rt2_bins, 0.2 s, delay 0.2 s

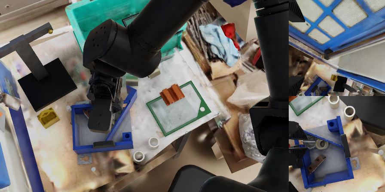R 409 -210 111, 0 1 -100, 93 36 0, 17. L 265 227 540, 56 -11 -82, -18 -98 1, 108. Camera 178 19 1032, 16 -31 -94, -88 -47 0

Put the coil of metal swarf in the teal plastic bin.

0 129 128 129 127 128 128 217 128 128 128 128 128 128 0
